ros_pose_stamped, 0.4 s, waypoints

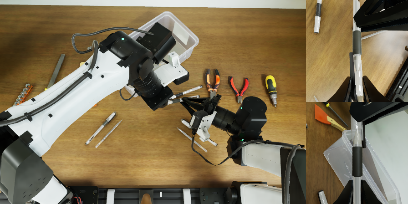R 273 -104 141, 49 86 -15, 59 -20 78, 10. L 255 -34 180, -8 -38 -92, -79 -54 29, 12. Camera 39 -1 747, 36 -1 -93, 1 -100 1
right_pose: {position: {x: 0.2733, y: -0.1044, z: 0.1406}, orientation: {x: -0.423, y: -0.630, z: -0.649, w: 0.046}}
right_gripper: {position: 0.0101}
left_pose: {position: {x: 0.2548, y: -0.0337, z: 0.1800}, orientation: {x: 0.875, y: -0.442, z: 0.048, w: 0.190}}
left_gripper: {position: 0.0124}

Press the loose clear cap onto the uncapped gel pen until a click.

right_pose: {position: {x: 0.2726, y: -0.1030, z: 0.1406}, orientation: {x: -0.422, y: -0.630, z: -0.650, w: 0.046}}
right_gripper: {position: 0.0000}
left_pose: {position: {x: 0.2592, y: -0.0440, z: 0.1737}, orientation: {x: 0.875, y: -0.442, z: 0.049, w: 0.190}}
left_gripper: {position: 0.0000}
